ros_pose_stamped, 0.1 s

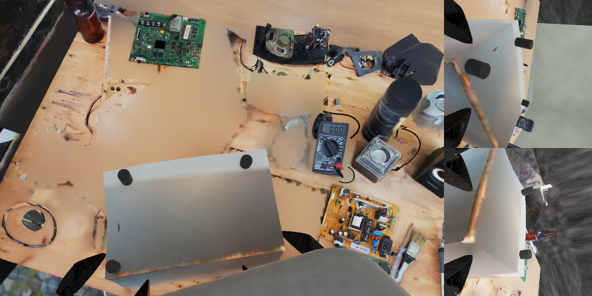R 260 -61 184, 71 65 -28, 62 -76 -20, 92. L 236 169 189, 80 -54 -27, -50 -84 20, 92. Camera 147 9 975, 36 -1 -93, -3 -100 0
right_pose: {position: {x: 0.2597, y: -0.0609, z: 0.1837}, orientation: {x: -0.773, y: -0.210, z: -0.532, w: 0.274}}
right_gripper: {position: 0.0924}
left_pose: {position: {x: 0.2362, y: 0.1691, z: 0.1889}, orientation: {x: 0.782, y: -0.151, z: 0.557, w: 0.234}}
left_gripper: {position: 0.0924}

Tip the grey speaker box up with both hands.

right_pose: {position: {x: 0.2526, y: -0.0495, z: 0.1896}, orientation: {x: -0.768, y: -0.214, z: -0.532, w: 0.286}}
left_pose: {position: {x: 0.2345, y: 0.1576, z: 0.1906}, orientation: {x: 0.778, y: -0.161, z: 0.554, w: 0.248}}
